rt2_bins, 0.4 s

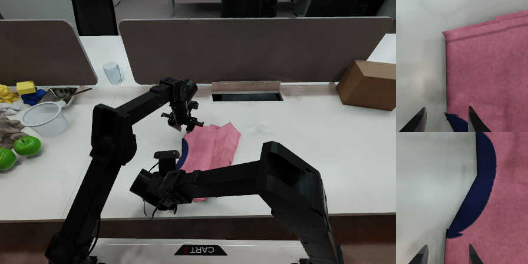R 263 95 41, 73 6 -68, 9 -100 0, 34. L 468 62 37, 15 -6 -99, -34 -94 0, 34. Camera -50 0 621, 66 1 -75, 1 -100 0

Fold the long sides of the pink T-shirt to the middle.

0 128 128 120 128 128 128 158 128 128 120 128 128 128 157
